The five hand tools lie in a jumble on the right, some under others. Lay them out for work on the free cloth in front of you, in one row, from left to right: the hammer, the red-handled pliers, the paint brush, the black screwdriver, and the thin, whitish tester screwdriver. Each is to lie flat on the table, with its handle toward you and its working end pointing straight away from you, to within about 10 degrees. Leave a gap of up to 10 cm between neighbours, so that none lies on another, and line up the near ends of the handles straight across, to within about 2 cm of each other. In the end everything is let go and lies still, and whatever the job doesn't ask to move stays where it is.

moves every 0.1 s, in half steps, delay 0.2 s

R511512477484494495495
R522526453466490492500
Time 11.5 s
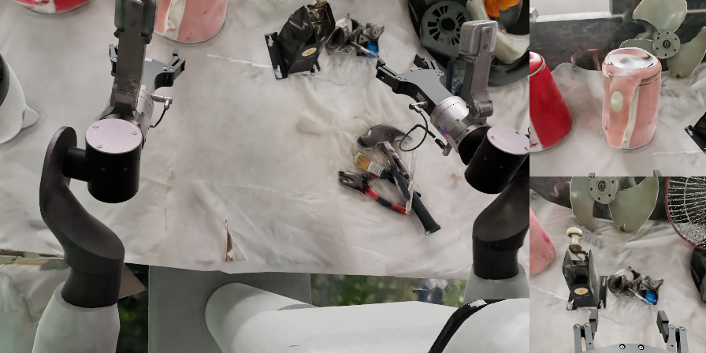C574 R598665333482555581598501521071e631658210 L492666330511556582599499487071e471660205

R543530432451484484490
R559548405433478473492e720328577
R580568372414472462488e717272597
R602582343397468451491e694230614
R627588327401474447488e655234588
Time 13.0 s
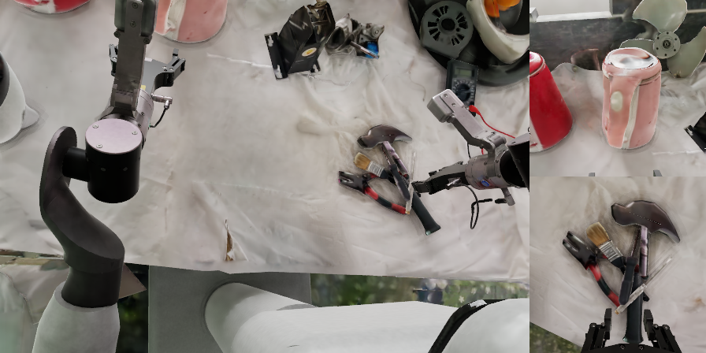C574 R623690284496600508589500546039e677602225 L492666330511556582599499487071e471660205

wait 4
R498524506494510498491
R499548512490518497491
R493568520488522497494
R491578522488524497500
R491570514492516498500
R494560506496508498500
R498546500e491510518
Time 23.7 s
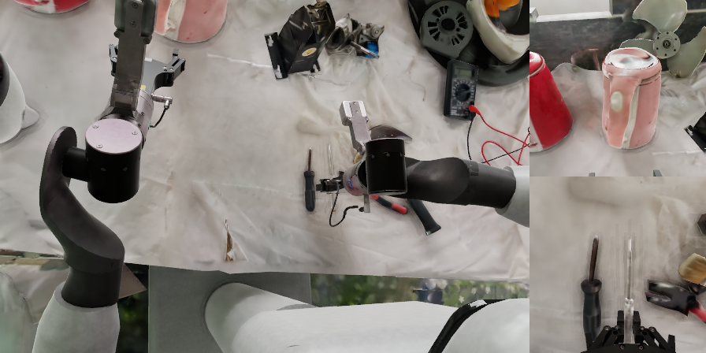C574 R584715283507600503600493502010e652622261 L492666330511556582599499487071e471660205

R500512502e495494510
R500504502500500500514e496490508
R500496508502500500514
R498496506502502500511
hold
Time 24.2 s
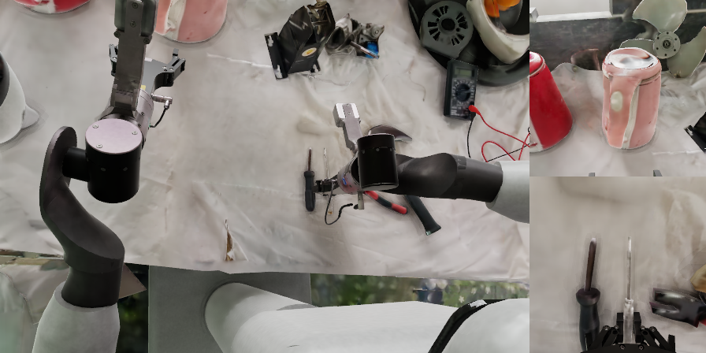C574 R584720283507600499600493502015e650623262 L492666330511556582599499487071e471660205

hold
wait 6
R500478502508498500500
R498454502516498501500
R506426504524496503500
R514410507530492502500
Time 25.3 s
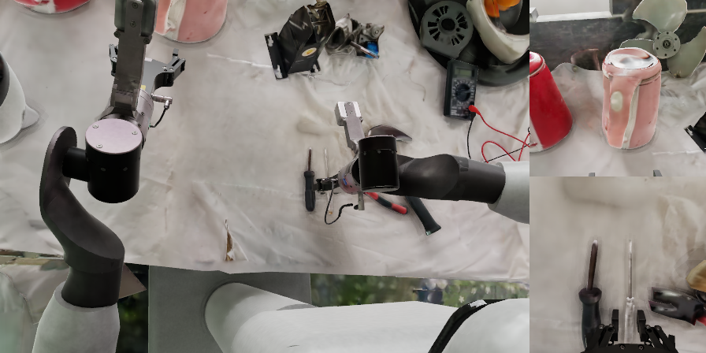C574 R584717283507600504600493502022e651621262 L492666330511556582599499487071e471660205

R549422514524482503500
R583440518514474505500e585418430
R611468524504474504500e584416412
R620486528498472502500
R615496526496476500506
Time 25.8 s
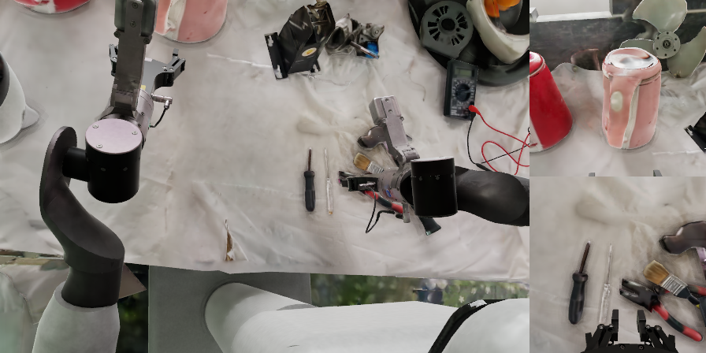C574 R594700286499597522598497517022e665609251 L492666330511556582599499487071e471660205

R607498523494480498506
R589498519496484498505
R577496520498486500500
R559496513496488500500
R551496513498492498500
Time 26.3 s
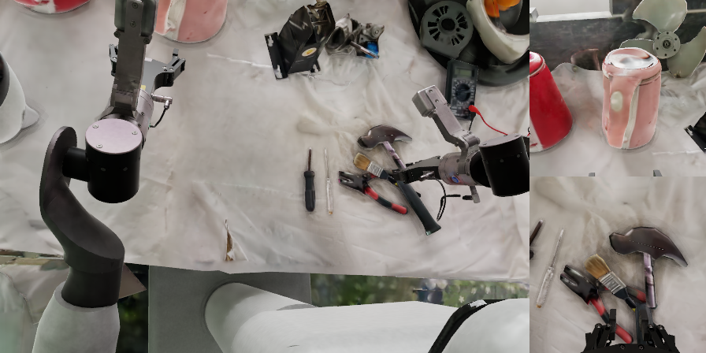C574 R618700291493598517592500540028e675598234 L492666330511556582599499487071e471660205

R527496511
R512496505
R502496502
R502496502
R502496502
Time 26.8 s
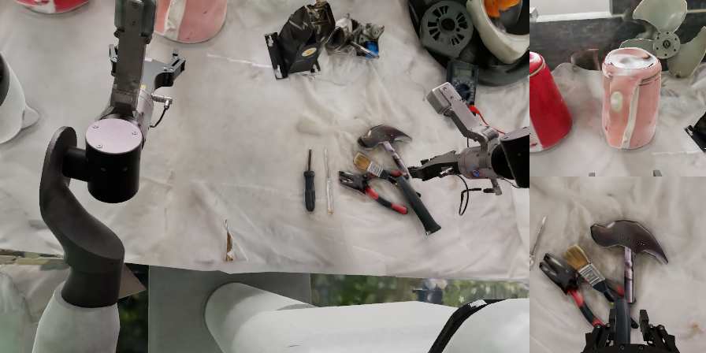C574 R626700293492599515590500545029e676596231 L492666330511556582599499487071e471660205

R502496502
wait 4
R499518512499500512500
R495538524497500522500
R501556528497502522500
R495562526497500522500
R495558514497500514500
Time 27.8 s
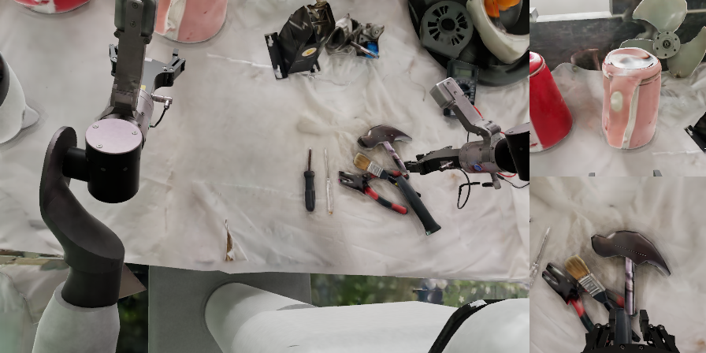C574 R625703297481597516589510545029e676597232 L492666330511556582599499487071e471660205

R494552506
R492542500
R494532498
R496522498498500500491
R498516496498500500491
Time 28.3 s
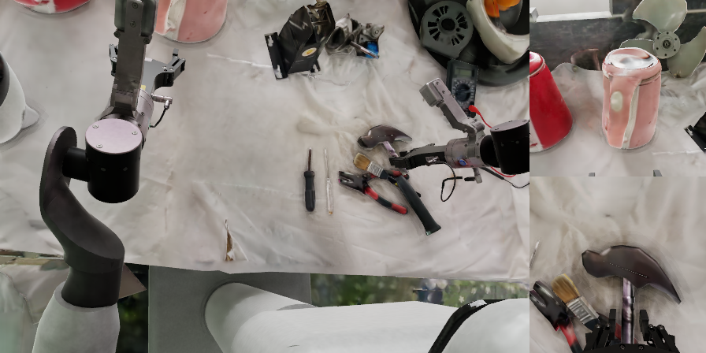C574 R623715301473595515588518544029e673602239 L492666330511556582599499487071e471660205

R498510496498500500474
R500506496498500500478
R500504498500500500485
R500504498500500500485
R500504496500498500485
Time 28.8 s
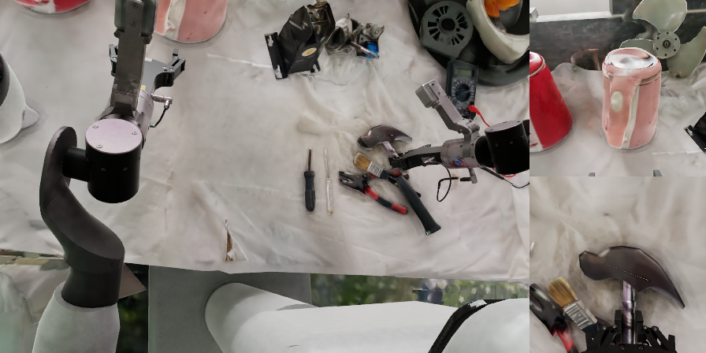C574 R622717301473595514588518544016e672603240 L492666330511556582599499487071e471660205

R500504496
R500504498
R500504498
R500504496
R500504496
R500504496
R500504496
R500504496
R500504496
R500504496
R500504496
R500504496
R500504496
R500476496
R498450498
R461432512504506502490
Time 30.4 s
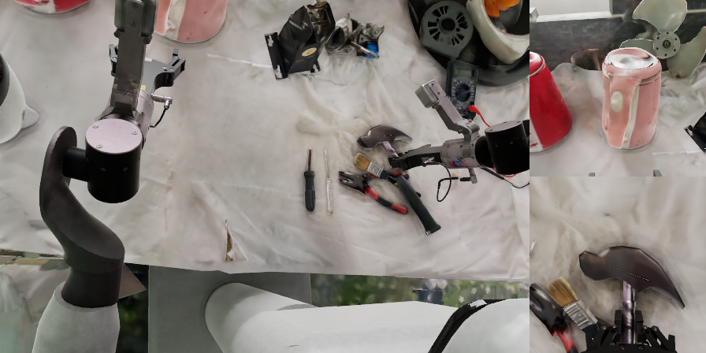C574 R623717301473595514588518545016e673603240 L492666330511556582599499487071e471660205

R421428524506510502490
R383452520506510504490
R367476523508512504490
R359490517508512506490
R359492515508512506490e453560560
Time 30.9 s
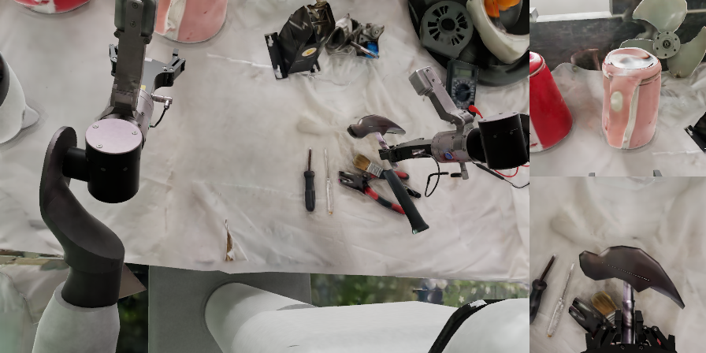C574 R608705303475595518592517536016e671602242 L492666330511556582599499487071e471660205

R359492515506512504490e441568561
R354494513504512506490
R357492515506512506490
R361492519508514504490
R359492517506514504490
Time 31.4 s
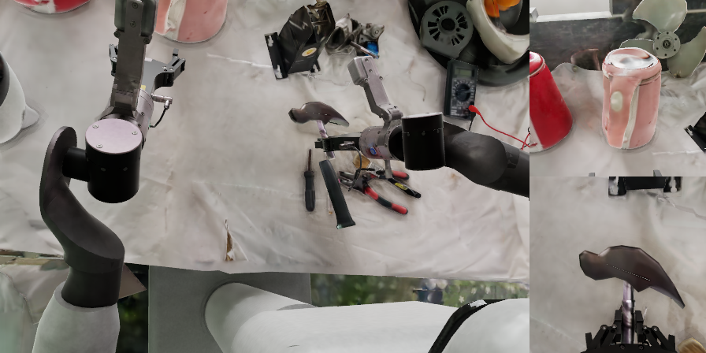C574 R574705307477594527596517524016e657616258 L492666330511556582599499487071e471660205

R359492515506514504490e386562544
R359490517506514504490e378556534
R359492515506514504490
R359492515506514502490
R361492517506514502490
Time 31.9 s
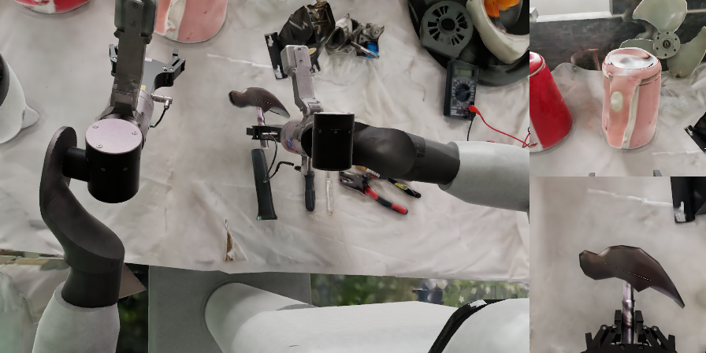C574 R541704311481592535598516510016e629630270 L492666330511556582599499487071e471660205

R375506514504512504490
R393522514500510502490
R436546507496506500490
R466556504492502500490
R492552502492500498490
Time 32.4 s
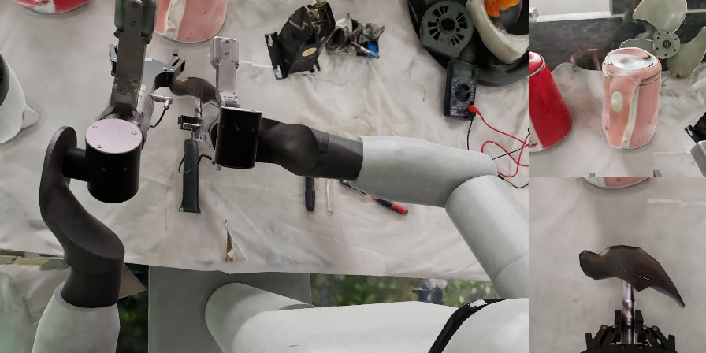C574 R511708314485591538599517500016e599635272 L492666330511556582599499487071e471660205

R496534502494500500490
R494518500
R494508502
R494500500502498502514e498490506
R496500500502498502513e500490508
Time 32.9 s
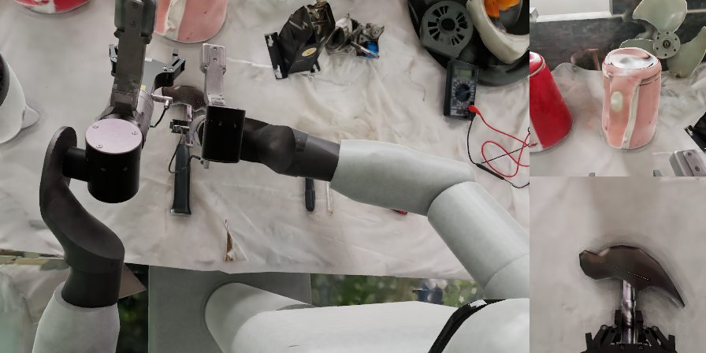C574 R509718314485593533599516498016e593636270 L492666330511556582599499487071e471660205

R498498502500498500510
hold
hold
hold
hold
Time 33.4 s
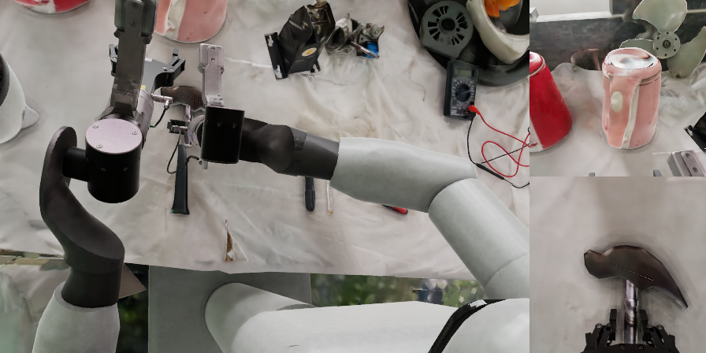C574 R508718314484593533599517499027e593635271 L492666330511556582599499487071e471660205

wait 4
R506478492
R511454483
R521424475500494502500
R536410468500490502500
R573430472500478500500
R599454475498468498500
R621476482496464494500e633454507
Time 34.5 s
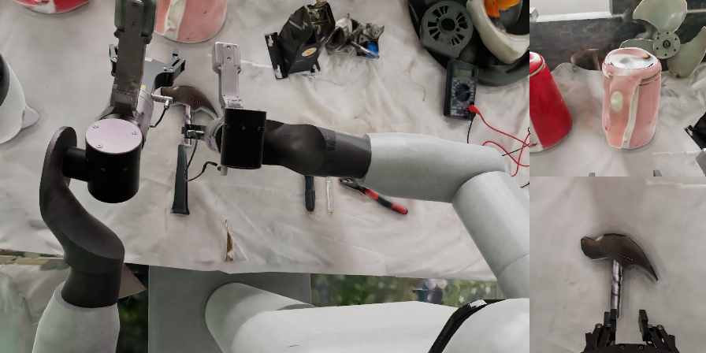C574 R517705308484594531599515505027e605632274 L492666330511556582599499487071e471660205

R621486482496462494500e628448495
R625490486500462494505
R625492482498464494505
R627492481498464492505
R625492484500464492500
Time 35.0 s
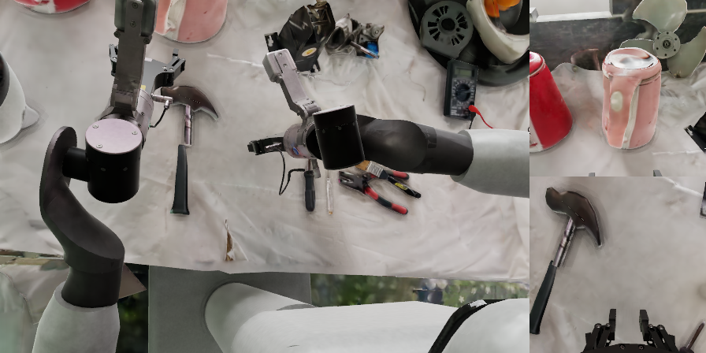C574 R547700302480596522592511537029e636621272 L492666330511556582599499487071e471660205

R625492482500464494500
R625494480500464494500
R627494479500464492500e576462426
R623494480500464492500e566460425
R615494480500470492505
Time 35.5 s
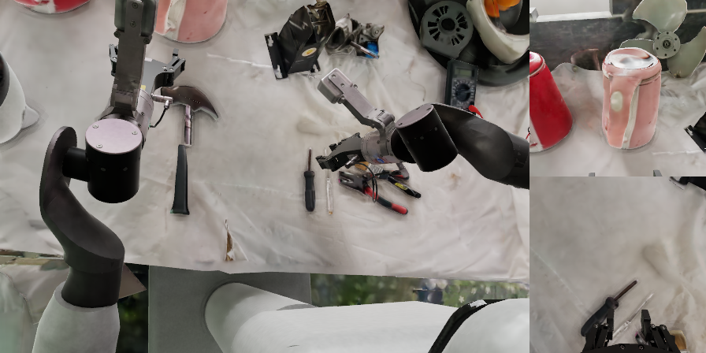C574 R579699297480597514574505567033e660609258 L492666330511556582599499487071e471660205

R609492480500472492505
R591492483500474494500
R579494486500478496500
R560494489500482498500
R548494492502486498500
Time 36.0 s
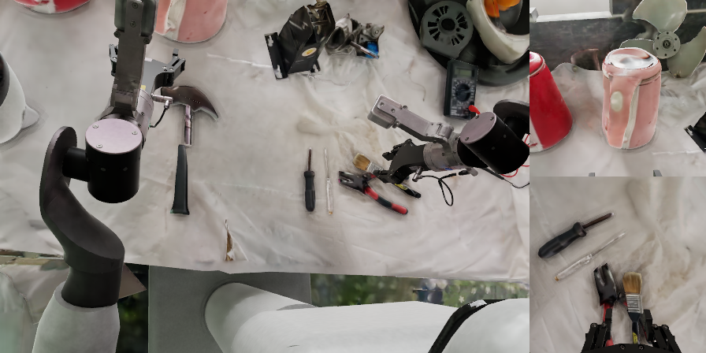C574 R607699293484598509552501585037e672599242 L492666330511556582599499487071e471660205

R524496499502494498500
R504498498
R496498500
R494498500
R494498498
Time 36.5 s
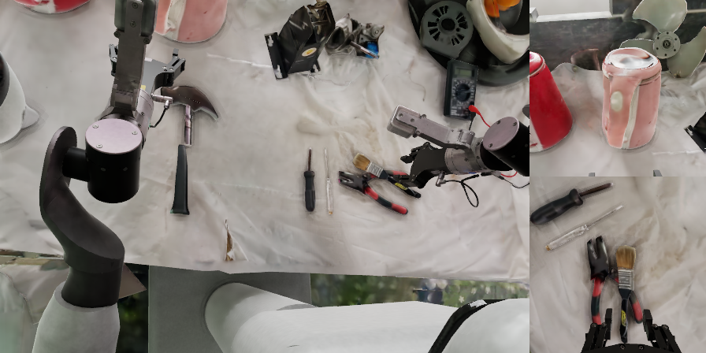C574 R616698292485599508546500589037e675596237 L492666330511556582599499487071e471660205

R494498498
R496498500
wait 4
R488526505498498496500
R479554511496498492500
R480570507494498492500
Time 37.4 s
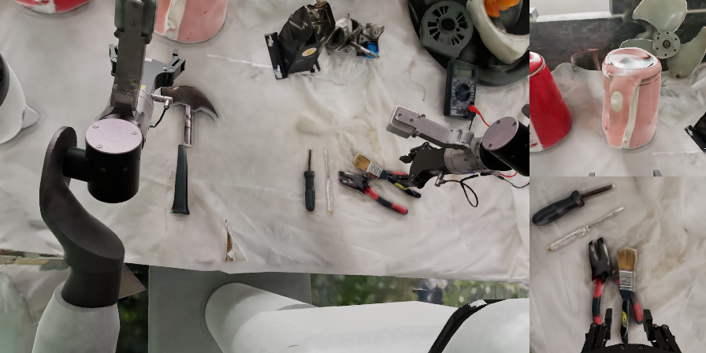C574 R615699292485599508545500589037e674596238 L492666330511556582599499487071e471660205

R486572503494498494500
R492558498
R496544496
R502528496
R502518496
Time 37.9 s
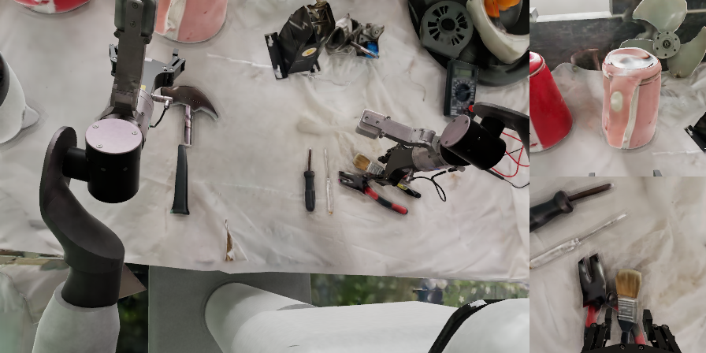C574 R610713294489599505544500590037e668603249 L492666330511556582599499487071e471660205

R502508498500500500462
R502504498500500500462
R504504498500500500475
R504504498500500500476
R504502498500500500476
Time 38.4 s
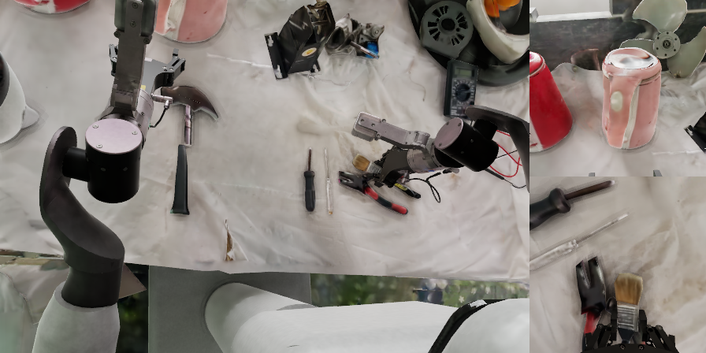C574 R610716294489599505543501590024e667604250 L492666330511556582599499487071e471660205

R504502498
R504502498
R504502498
R504502498
R504502498
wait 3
R500478498
R500454498
R461432514502518502490
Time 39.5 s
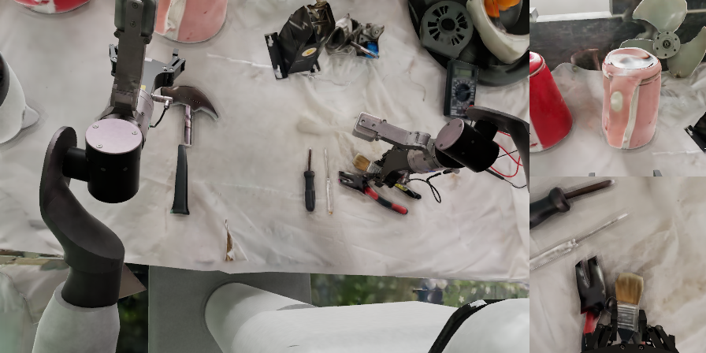C574 R611716293489599504544501590024e667604250 L492666330511556582599499487071e471660205

R431424526504536504490
R393448528506550506490
R375474526506562506490
R357486521504574506490e431562570
R345486524504586504490e410562585
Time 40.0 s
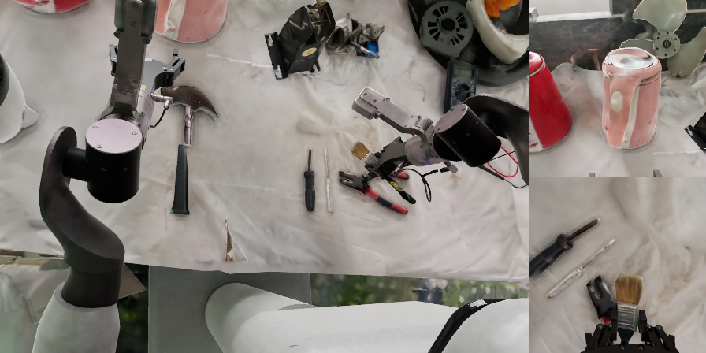C574 R601704296491599508566500575024e665607252 L492666330511556582599499487071e471660205

R345492522502594500490e387566592
R347498514498592498490e368568589
R376526504488564499490e379558564
R412550507484538501490
R460558510486522499490
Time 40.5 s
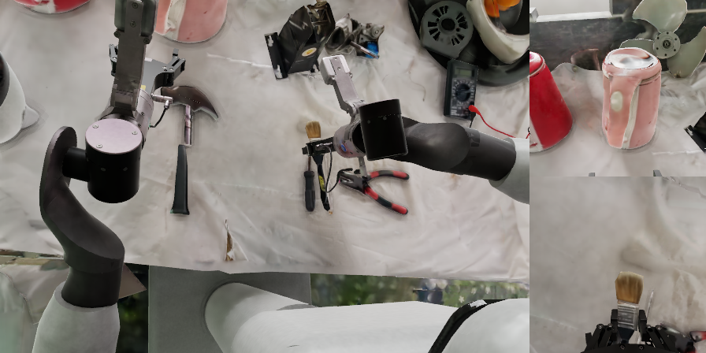C574 R570705301498599514599499517024e646620267 L492666330511556582599499487071e471660205

R476552503484506501490
R490540503488502501490
R492528504492502502490
R490514503
R492506502
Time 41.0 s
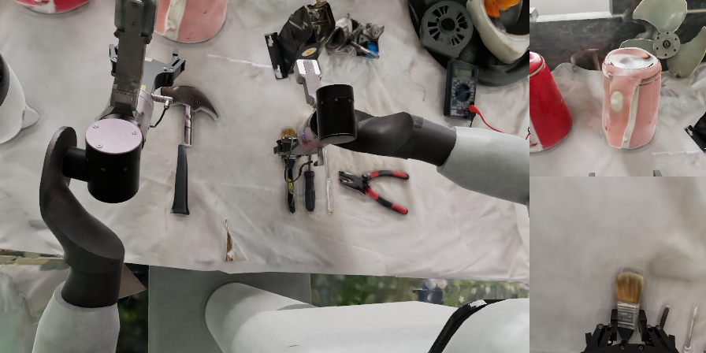C574 R563718302501600501600499504024e632628271 L492666330511556582599499487071e471660205

R492504500500502502514
R494504500500502500513
R494502500500500500511
R500500500
hold
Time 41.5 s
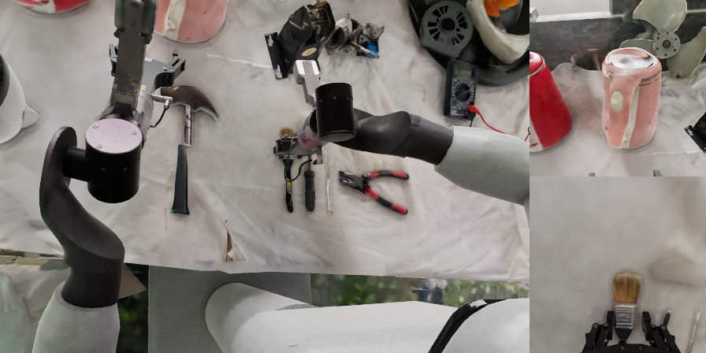C574 R563719302501600500600499504034e631628271 L492666330511556582599499487071e471660205

R496500502
hold
R494476502510500499500
R492450502520500501500
R502420496528486505500
R520404493532472506500
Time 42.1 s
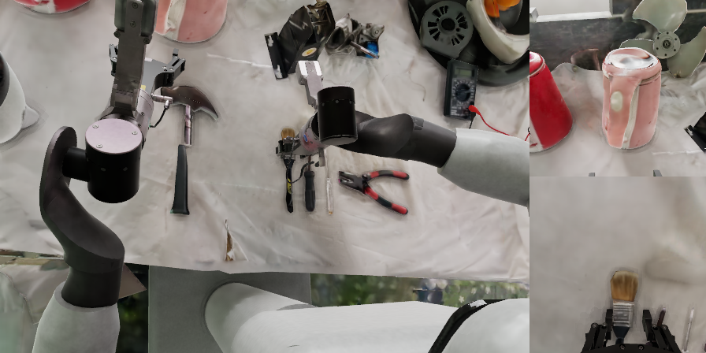C574 R564717302502600505600498504036e634627270 L492666330511556582599499487071e471660205

R553426479518448505500
R576454468504428504500
R595476469496426498505
R592486467492428494505
R583490472494432494506
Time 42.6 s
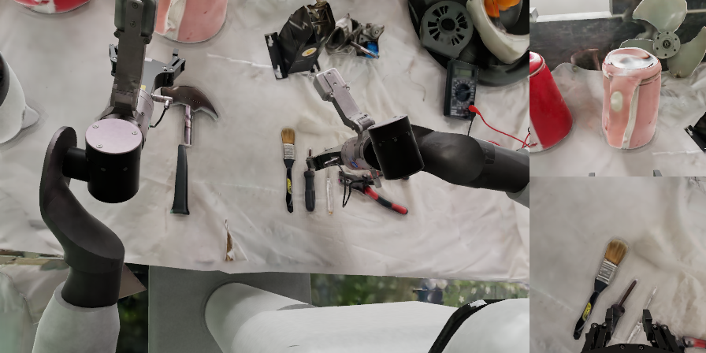C574 R576703296491598517588499547037e653616263 L492666330511556582599499487071e471660205

R575492472494438494500
R561492477496448494500
R553490481498454496500e519440489
R539490486498464496500e512442497
R530488494500470496500
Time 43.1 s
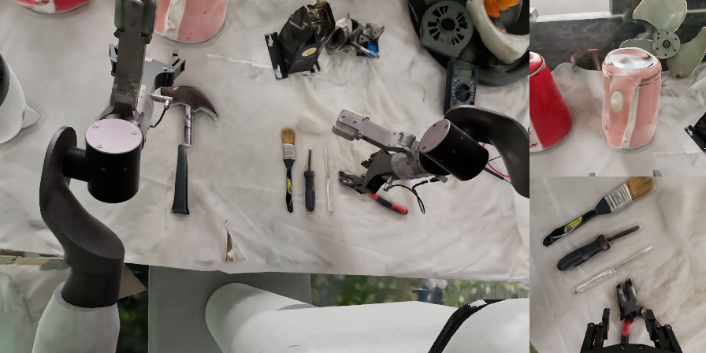C574 R596702288491599505547500588043e666605252 L492666330511556582599499487071e471660205

R510490501502484500500
R498492504
R490492507
R490492507
R490494507
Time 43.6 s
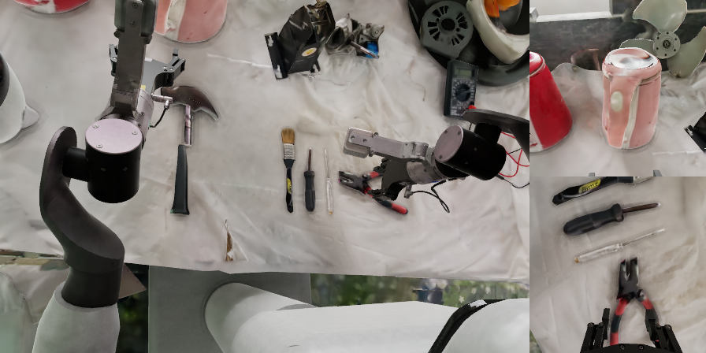C574 R603702285493600502532500595043e668597252 L492666330511556582599499487071e471660205

R490494505
R492494504
R494496504
R496498502
hold
hold
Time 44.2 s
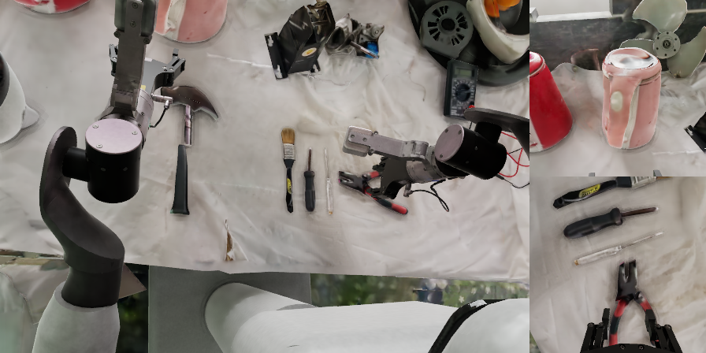C574 R602701286492600503531500595043e667597252 L492666330511556582599499487071e471660205

hold
R492528502
R484554507
R488570503
R490570501498502500500
R496556496
R500542496
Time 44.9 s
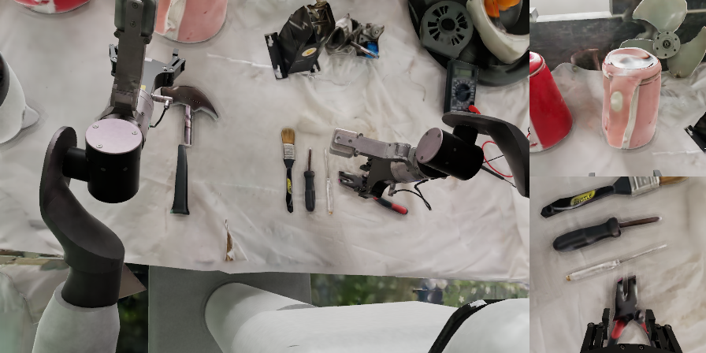C574 R598711288491600504531499595043e664602256 L492666330511556582599499487071e471660205

R502526498
R504516498
R506510498500500498460
R506506498500500498460
R506504498498500500469
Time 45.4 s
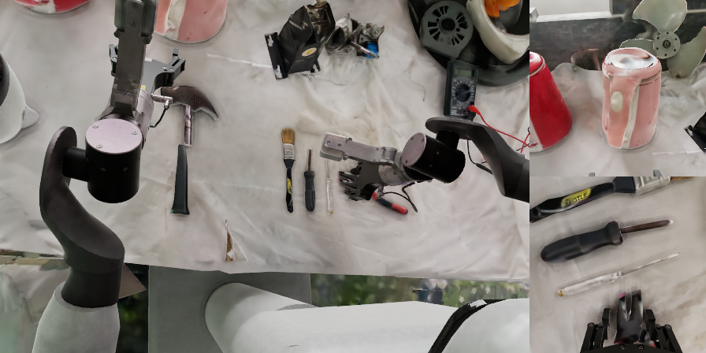C574 R597718288491600503532500595037e661606259 L492666330511556582599499487071e471660205

R504504498498500500469
R504504498500500498469
R504504498
R504504498
R504504498
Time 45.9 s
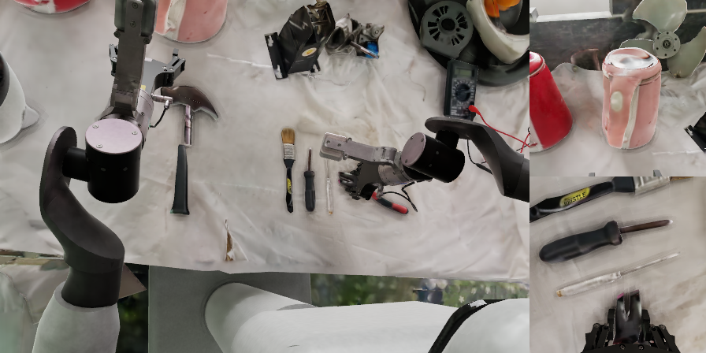C574 R597718288491600503532500595031e661606259 L492666330511556582599499487071e471660205

R504504498
R504504498
R504504498
R504504498
R504504498
R504504498
R506504498
R506504498
R504504498
R504502498
R504478498
R504454498
R475428511502516504490
R449416523504532508490
R414438532509550512490
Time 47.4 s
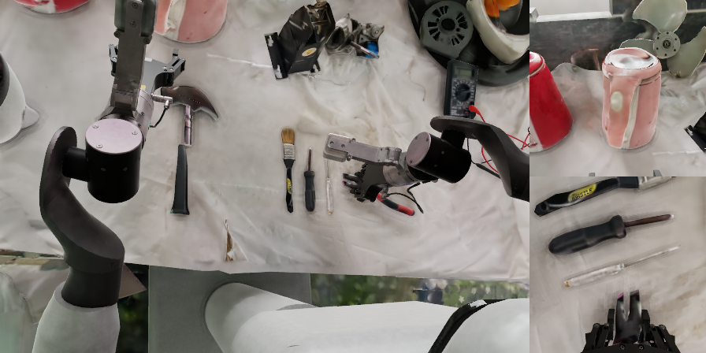C574 R598713287493600502534501594031e662605258 L492666330511556582599499487071e471660205

R392464536511566513490
R374478533509576514490e438558549
R364480537511586511490e415558562
R364482539512588507490e393562568
R363484531512584507490e375564562
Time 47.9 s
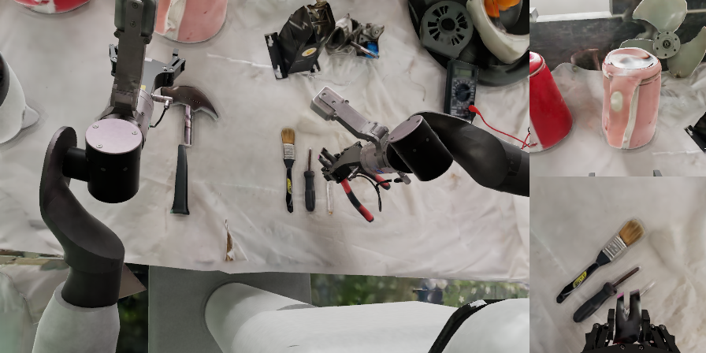C574 R576702295487598515575499566031e655613261 L492666330511556582599499487071e471660205

R369492527510572507490
R379500530506568504490
R407532521492550502490
R439550529488530499490
R473566513480520501490
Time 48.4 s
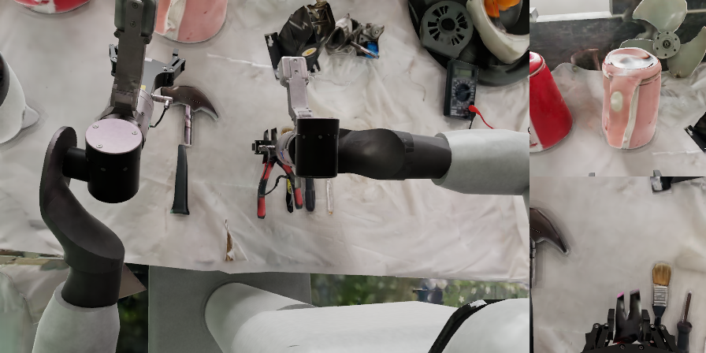C574 R546703302500596526600500501031e625624276 L492666330511556582599499487071e471660205

R484560503478508503490
R498544504482502503490
R496530504488502503490
R494516502494502502490e493524486
R494506502e497524484
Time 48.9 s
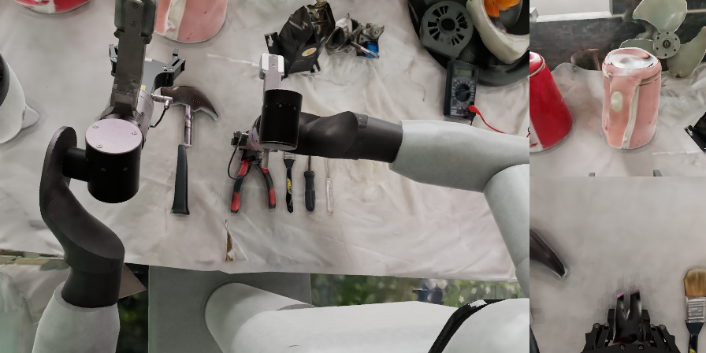C574 R541717304502599511599499490031e613628276 L492666330511556582599499487071e471660205

R494502498498500502514
R496500498500500502512
R496500500500500502510
R496498502
hold
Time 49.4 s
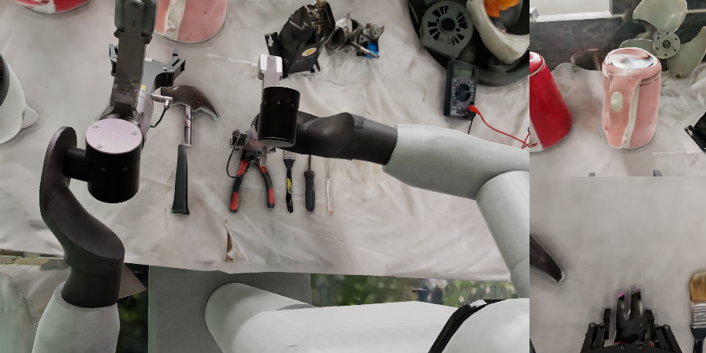C574 R540719304501600509599500489041e612631274 L492666330511556582599499487071e471660205

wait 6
R500476500508500498500
R500452500516500497500
R504426502526498499500
R514410503530498496500
R535412510526498497500
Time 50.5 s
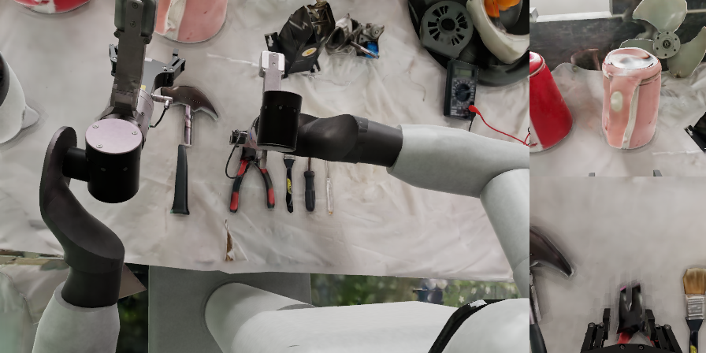C574 R540712305502599517599500488042e614629275 L492666330511556582599499487071e471660205

R555418521524498497500
R567446519512500497500
R565464517506498498500
R555478513
R545484510
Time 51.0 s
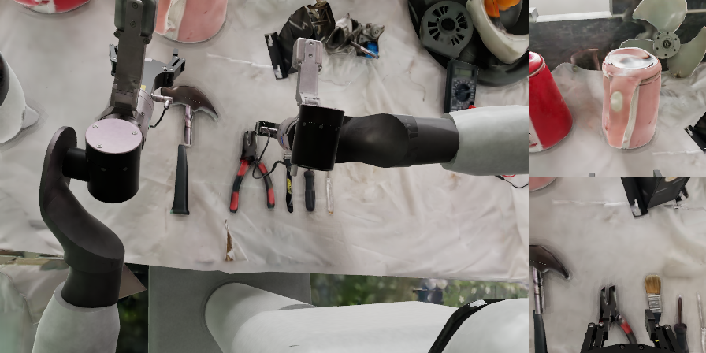C574 R550693308503594534599500489042e624612281 L492666330511556582599499487071e471660205

R524492505
R508498502
hold
hold
hold
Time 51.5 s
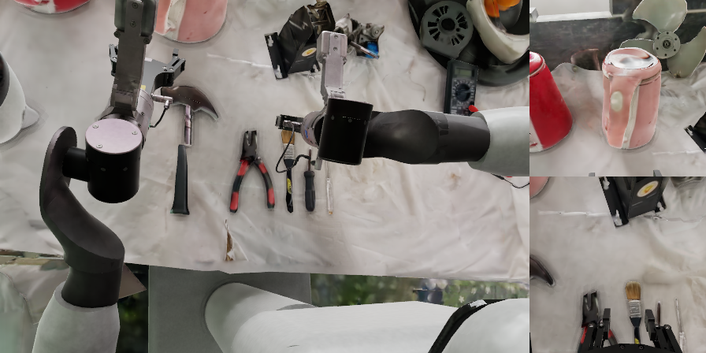C574 R558691310504594535599500489042e632609280 L492666330511556582599499487071e471660205

hold
hold
hold
hold
hold
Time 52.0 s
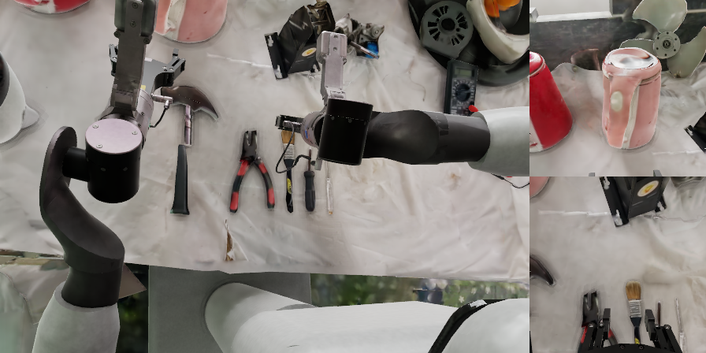C574 R557691310504594535599500489042e632609280 L492666330511556582599499487071e471660205

hold
hold
hold
hold
hold
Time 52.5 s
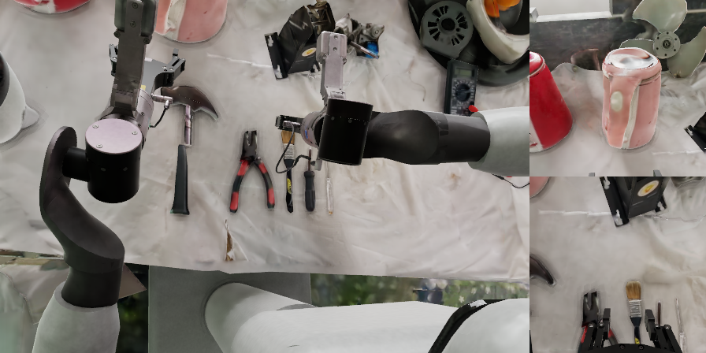C574 R557691310504594535599500489042e632609280 L492666330511556582599499487071e471660205

done
